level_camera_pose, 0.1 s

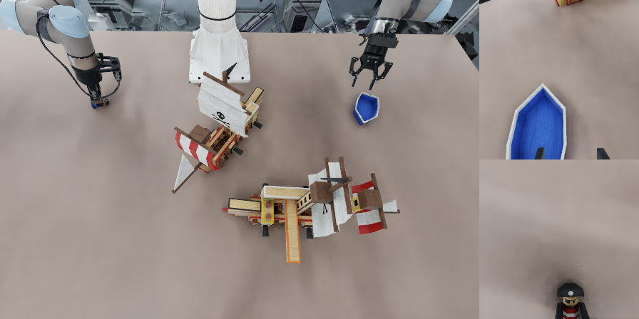R -500 683 547, -23 97 -9, 35 0 -94, 19. L 508 632 619, -11 78 -62, -92 16 37, 59. Camera 704, 4 91 42, 100 -5 0
R375671387477597491535500406019 L627658405489578438408516537059

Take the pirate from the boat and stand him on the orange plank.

R375664387478597491535499406000
